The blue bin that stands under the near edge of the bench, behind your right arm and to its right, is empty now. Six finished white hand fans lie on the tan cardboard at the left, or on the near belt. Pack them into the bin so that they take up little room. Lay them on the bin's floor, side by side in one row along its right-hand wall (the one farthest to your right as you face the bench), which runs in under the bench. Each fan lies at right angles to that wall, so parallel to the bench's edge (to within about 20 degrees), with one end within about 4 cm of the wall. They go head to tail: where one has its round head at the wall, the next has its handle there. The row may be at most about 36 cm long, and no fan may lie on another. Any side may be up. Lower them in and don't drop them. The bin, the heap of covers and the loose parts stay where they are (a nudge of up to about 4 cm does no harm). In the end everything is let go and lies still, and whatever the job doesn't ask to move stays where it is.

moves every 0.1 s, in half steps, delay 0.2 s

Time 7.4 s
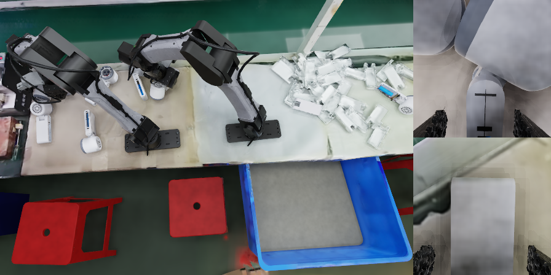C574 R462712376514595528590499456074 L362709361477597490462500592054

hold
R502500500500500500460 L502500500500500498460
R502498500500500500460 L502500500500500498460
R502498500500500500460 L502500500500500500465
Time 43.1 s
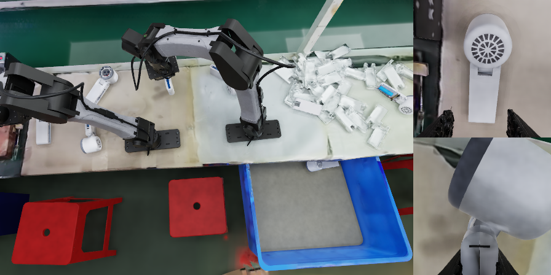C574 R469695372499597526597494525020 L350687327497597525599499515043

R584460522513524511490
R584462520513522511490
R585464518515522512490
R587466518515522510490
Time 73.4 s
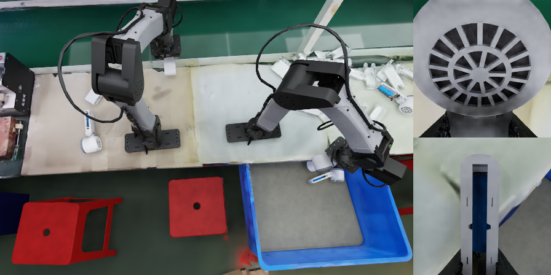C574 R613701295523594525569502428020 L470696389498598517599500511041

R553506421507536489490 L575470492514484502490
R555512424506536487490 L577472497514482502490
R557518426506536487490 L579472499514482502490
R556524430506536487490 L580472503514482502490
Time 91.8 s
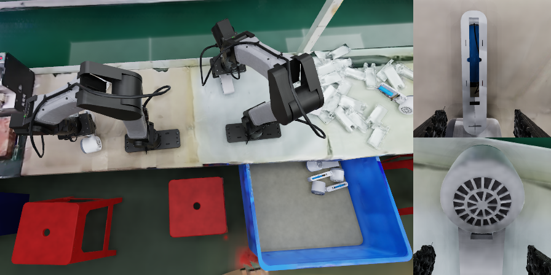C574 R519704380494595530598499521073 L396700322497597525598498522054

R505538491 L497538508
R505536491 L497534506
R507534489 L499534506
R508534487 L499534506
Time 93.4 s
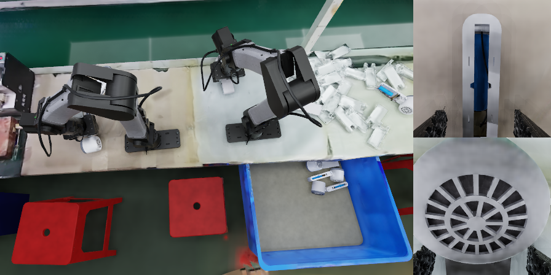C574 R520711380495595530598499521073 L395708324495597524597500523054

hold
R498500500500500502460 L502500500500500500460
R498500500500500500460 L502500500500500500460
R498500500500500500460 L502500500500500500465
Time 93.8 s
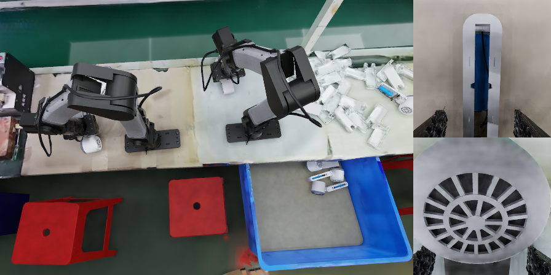C574 R520711380494595530598499522055 L395708324495597524597500523036

R500500500500500500460 L500500500502500500480
R500500500500500500460 L500500500502500500481
R500500500500500500460 L500500500500500500481
hold
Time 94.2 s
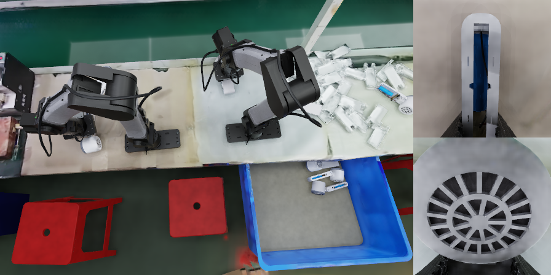C574 R520711380494595529598499522041 L396708324495597524597500523020

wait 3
R500470500 L502470500
R500440500 L502440502
R518396500500506500490 L516400520
R533358508504510500490 L522366539
R560376505504514500490 L542388559
R580416489498516498490 L561426563
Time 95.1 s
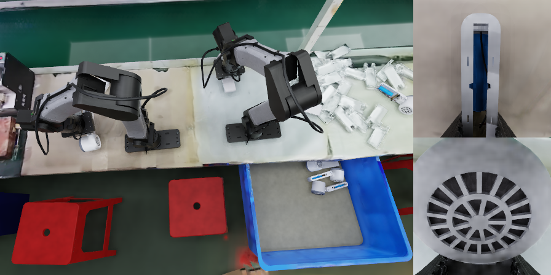C574 R522701381494595531598500519041 L396699327493597524598501522020

R587454476492516497490 L571462562499494490490
R585468475492514497490 L566480560499492492490
R580466485500514500490 L562488559499490494490
R579464493504514500490 L562494559498488496490
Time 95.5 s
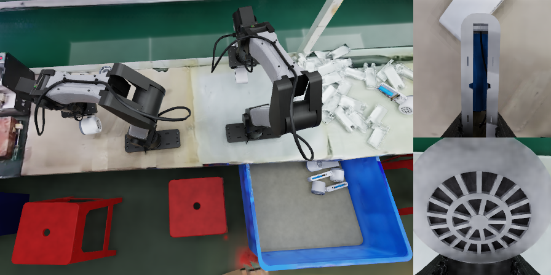C574 R536693380499596529600499506041 L405690339494596526598501517020

R580466491506514501490 L558494559498486498490
R580468489506512501490 L552494560498484500490
R578468487508512501490 L545494561500484502490
R576470482508512501490 L545492561502484504490
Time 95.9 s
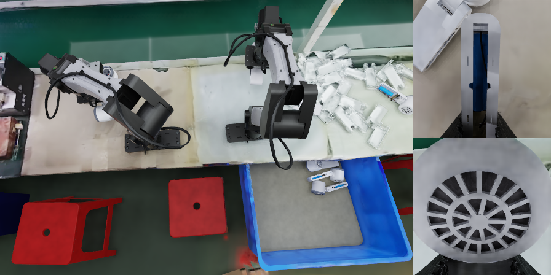C574 R551691378503596529600499492041 L417691350499597524599498515020

R573470480508512501490 L543492563503484506490
R571470476506510501490 L543490565505482509490
R570472472506510499490 L545490561505482509490
R570470470508510499490 L548490560505482507490
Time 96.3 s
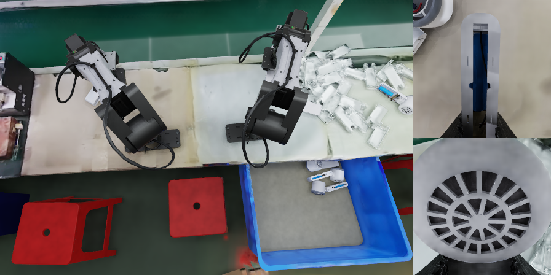C574 R565691374507596529598500479041 L428691359500598521599497515020

R568468469508510497490 L550492560505482507490
R566468465510510497490 L552492556507482507490
R565470463510510497490 L556488557509484507490
R563472459508510497490 L556484557511484507490
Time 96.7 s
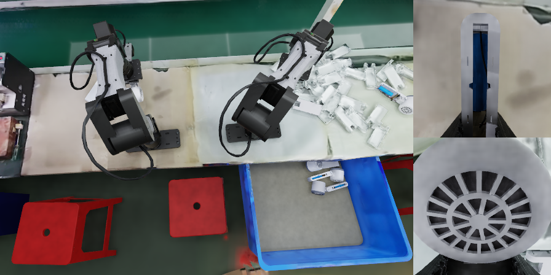C574 R577690366510595528594500467041 L440693366500598519599497515020

R559474456508510497490 L560482553511484507490
R557476454508510497490 L564480554511484505490
R556480450506510499490 L566474556515484506490
R552482447506510499490 L568472554517484506490
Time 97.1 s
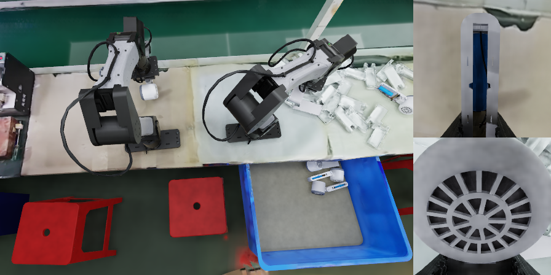C574 R588690357515595528589499455041 L453695369499599517599499515020

R550484445506510499490 L573472548518484504490
R549484443508512497490 L575472545516484504490
R545486441508512497490 L578472543516484502490
R545486441509512495490 L580474541516486502490
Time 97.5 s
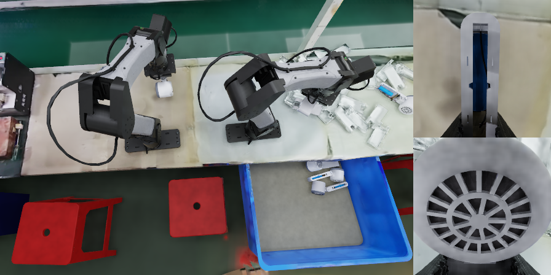C574 R596691345518595526583500444041 L466695371497598517599500515020

R547486441509510495490 L582474539516486502490
R547488439507510493490 L584474540516486502490
R548488435507512491490 L586474540516488500490
R548488433507512489490 L584476538516488500490
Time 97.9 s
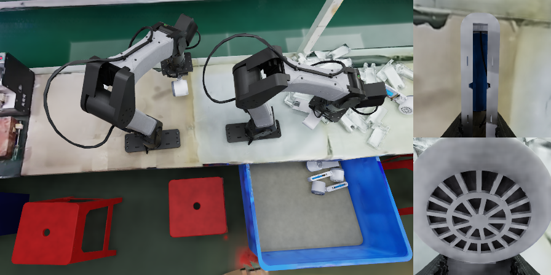C574 R601693332519595525575502434041 L480695372496598517599501516020

R548488431507512489490 L587478536514488500490
R548490429505512489490 L589478534514488500490
R546492429505512489490 L589478534514490500490
R544492427506512487490 L589482532514490500490
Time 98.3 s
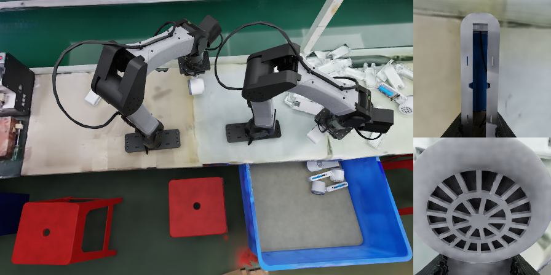C574 R605695319522595524567503426041 L495695374496598519599501516020

R545492425504514486490 L589486530512490501490
R547492423504514486490 L587490528510492501490
R547492423503514488490 L574506524510492501490
R549492419503514488490 L558520521510492503490
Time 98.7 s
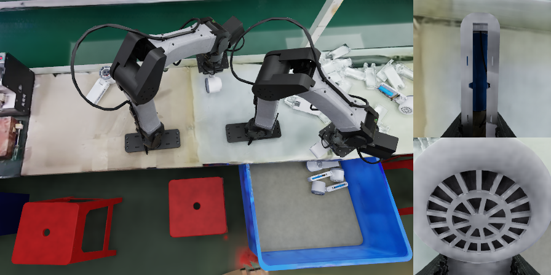C574 R608697306525594521558503419041 L510696376497598521599500517020

R547494419503516488490 L552532520510492503490
R545496419503516488490 L543528527512494499490
R545498419503516488490 L537518530514496498490
R545498419503516488490 L528510533515496496490
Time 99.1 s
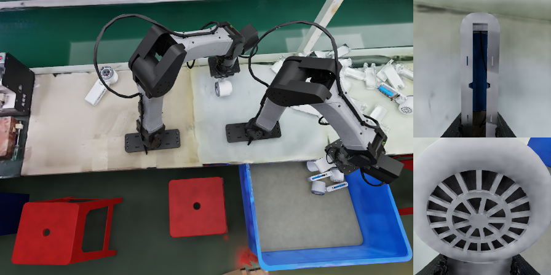C574 R612700293529594518548503413041 L517704375493598518598504518020

R549504419503516488490 L519510528514496498490
R549510419501518488490 L515512526512498499490
R549514419501518488490 L512514521510498499490
R551522423503518488490 L506510519510498501490
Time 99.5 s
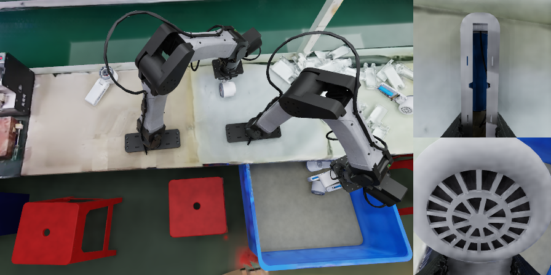C574 R616703280531594515539502408041 L520706377496598520598500520020

R555528426504520486490 L502508514508498503490
R556532428504520486490 L500502514508498503490
R555540438504520486490 L500502514508498503490
R559546440504518486490 L500500514508498503490
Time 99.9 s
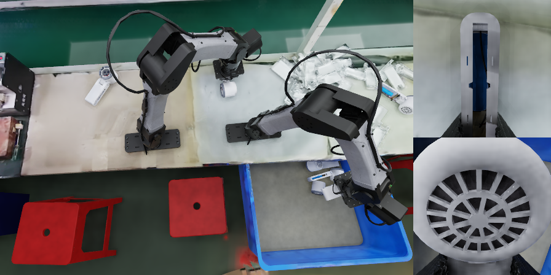C574 R621711269534593513532502405041 L520707377496598521598500520020

R560552446504518486490 L499502512508498505490
R561558455502516486490 L501500512506500503490
R561560461502514486490 L501498508
R560562465502512486490 L503496506
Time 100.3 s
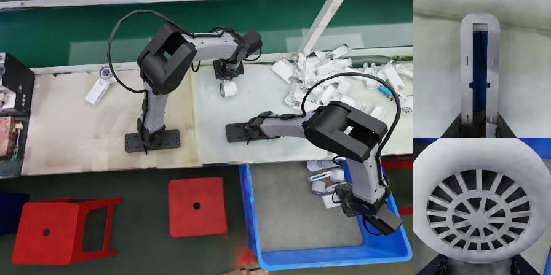C574 R626722262535593511525502403041 L520708378494597522598501520020

R564564469502512486490 L504496504
R565564473502510484490 L504496504
R563566475502510484490 L502496502
R565568481500508486490 L504496502
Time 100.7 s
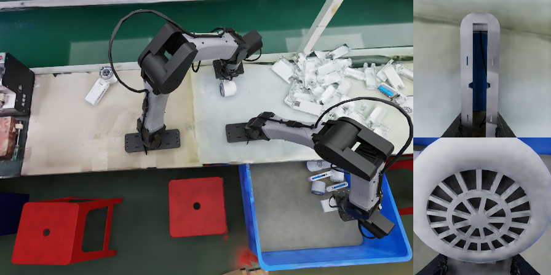C574 R630735258537592509519502402041 L520708378494597523598501520020

R566570485500506486490 L502496502
R568570489502504486490 L502496502
R562572489501504488490 L504496502
R553566490501504488490 L504496502
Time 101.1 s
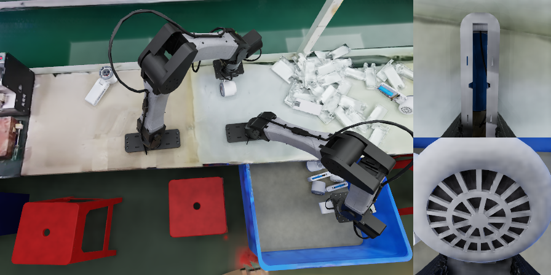C574 R635749256539592508517502401041 L520708378494597523598501520020

R547558495501504488490 L504496502
R542548499501502490490 L504496502
R540528498501502490490 L504496502
R536522498501502490490 L504498502
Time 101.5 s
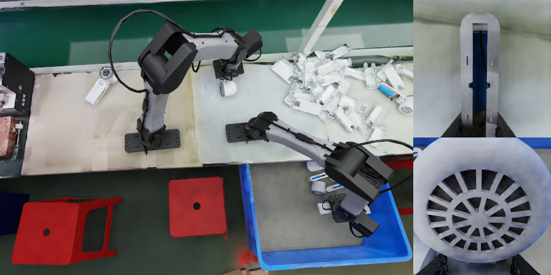C574 R637760255540591508516501401041 L520708378494597523598501520020

R532518498501502490490
R530522499501500492490
R526524503503500492490
R526520503503500494490
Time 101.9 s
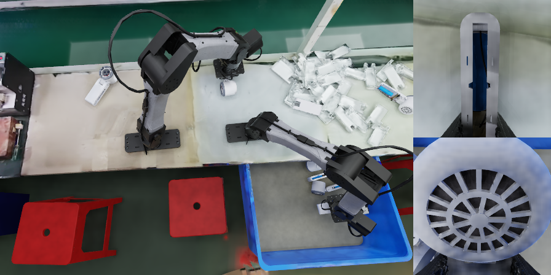C574 R639764255541591507515500401041 L520707379495597524598501520020

R526518503503500494490
R526518503503500492490
R526516503503500492490
R524512505503500494490
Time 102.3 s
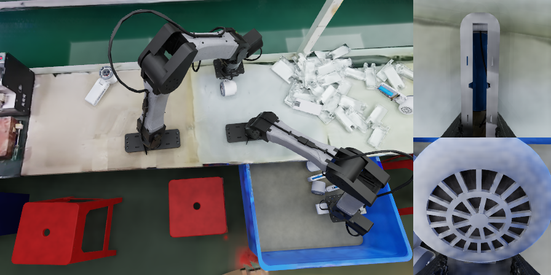C574 R639767255541591506515500401041 L520707379495597524598501520020

R524506505503500494490
R526502503503500494490
R526502503503500494490
R524502503503500494490
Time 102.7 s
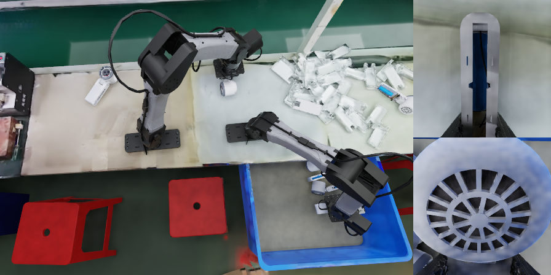C574 R639769255541591507515500401041 L520707379495597524598501520020

R521502506505500494490
R517502508505500494490
R513500506
R508500503
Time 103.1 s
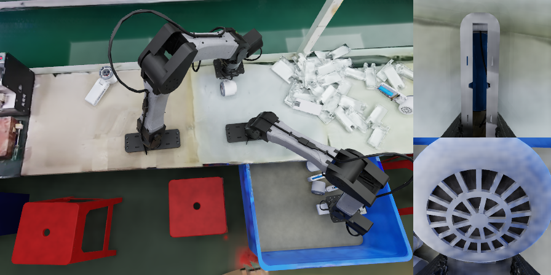C574 R641769255542590507516500401041 L520707379495597524598501520020

R504498500
hold
hold
hold
